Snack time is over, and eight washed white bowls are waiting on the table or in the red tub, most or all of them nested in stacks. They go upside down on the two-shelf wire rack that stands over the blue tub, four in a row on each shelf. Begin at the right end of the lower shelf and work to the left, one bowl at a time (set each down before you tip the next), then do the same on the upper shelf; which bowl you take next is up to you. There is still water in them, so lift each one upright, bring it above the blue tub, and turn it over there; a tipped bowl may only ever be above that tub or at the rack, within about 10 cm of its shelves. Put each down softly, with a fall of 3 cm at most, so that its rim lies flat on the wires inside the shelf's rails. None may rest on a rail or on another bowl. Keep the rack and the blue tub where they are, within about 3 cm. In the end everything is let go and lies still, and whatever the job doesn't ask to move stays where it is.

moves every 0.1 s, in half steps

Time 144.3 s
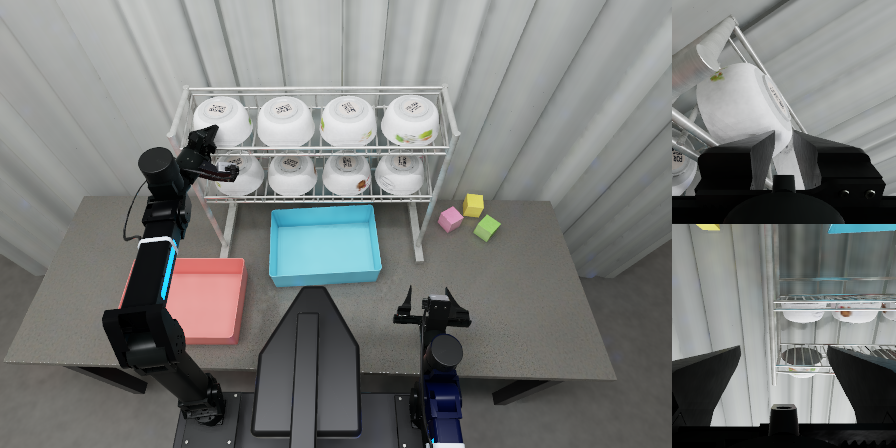C557 R556714346507509599400498507084 L429653417533500594546413484019

L501492482484500485500
L501478459474498472500
L500462439470498465500
L497460434467498462500
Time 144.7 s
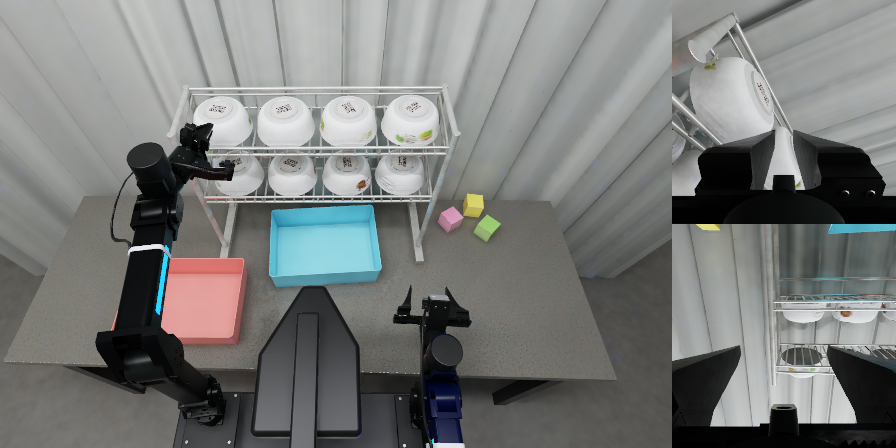C557 R556714346507509599400498507084 L429645409532506595533406495019

L496488458474498475500
L501512484483500486500
L503522500490502493500
L501518501493502496500
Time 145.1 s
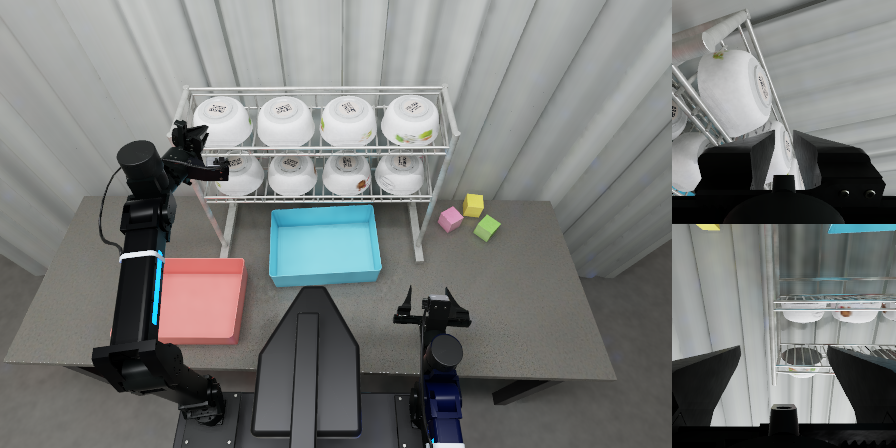C557 R556714346507509599400498507084 L428643405531511594526404502019

L501510499494502497500
L501510499494502497500
L501508499
hold
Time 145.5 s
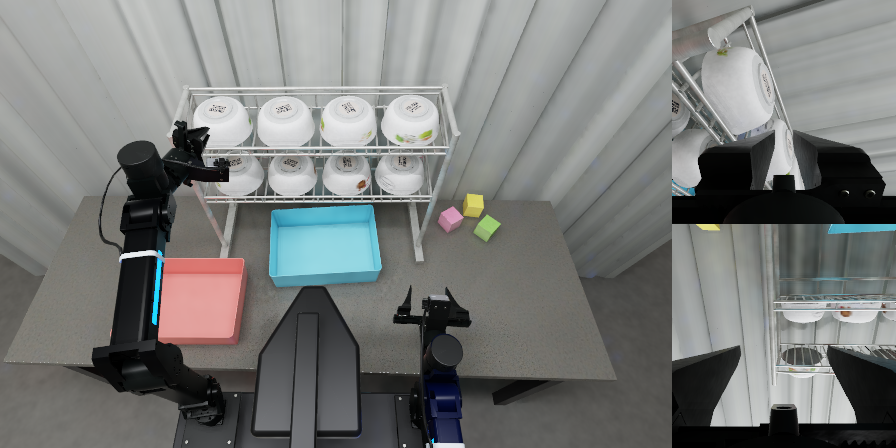C557 R556714346507509599400498507084 L429644405532512594525403504019

hold
hold
hold
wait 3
L501488482496500493540
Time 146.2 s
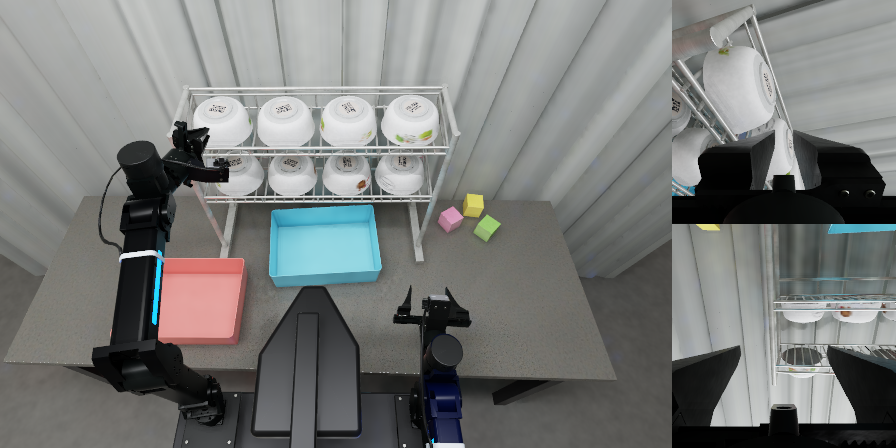C557 R556714346507509599400498507084 L429645405532513594524403505026

L501476462491498489540
L503456433484496482540
L503446417477496475531
L502458424477496475519
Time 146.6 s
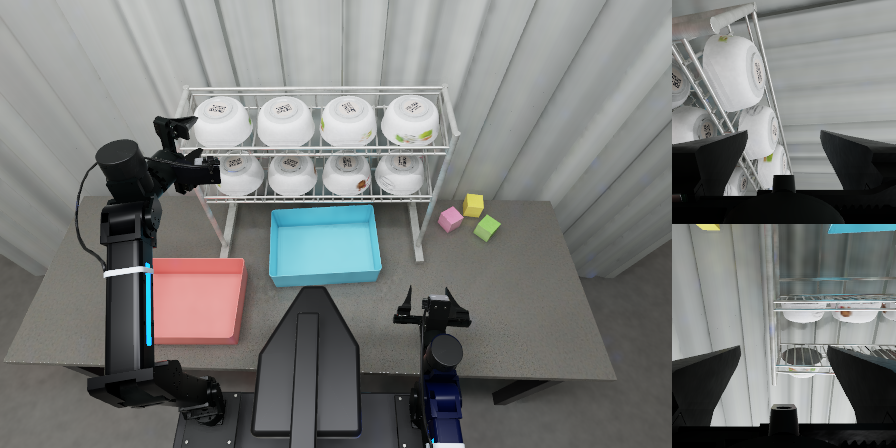C557 R556714346507509599400498507084 L429634392531517593513402513080

L502474438478496479507
L501496467484498488500
L500508489491498494500
L500508497
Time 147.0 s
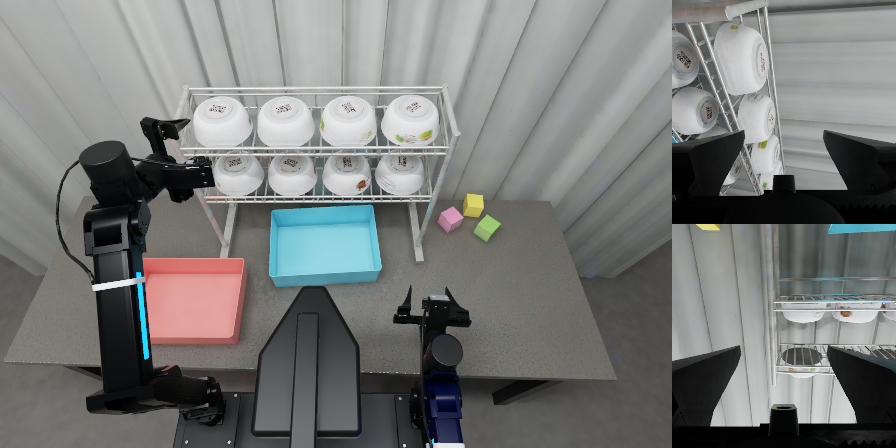C557 R556714346507509599400498507084 L429632386532522592506402521083

hold
hold
hold
hold
hold
